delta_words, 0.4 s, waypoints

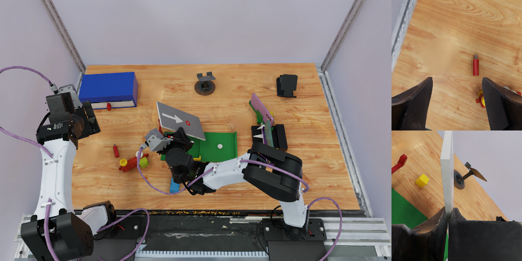R -75 793 491, -24 6 97, 66 -73 21, 6. L -383 751 474, -24 71 66, 94 0 34, 59. Camera 958, -2 85 52, 100 2 0

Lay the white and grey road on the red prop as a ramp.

R left 34 down 47 near 14 tipaway 4 cw 15 tipright 12 close 6 L open 1
